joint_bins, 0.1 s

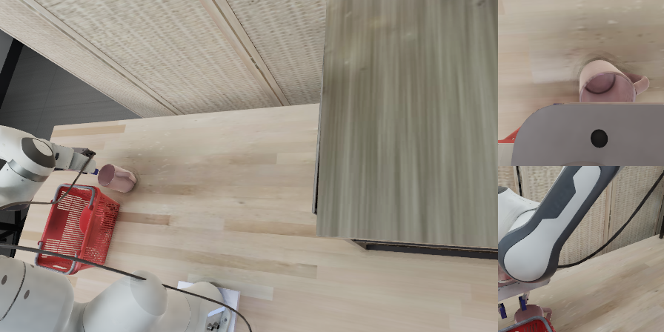R joints 41 20 9 -124 -6 144 103, 360 437 140, 0 0 -100, -5 -100 0, 39. Camera 151 -500 869, 27 42 -87, 13 -91 -40

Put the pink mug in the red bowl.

128 131 127 128 127 131 129 111
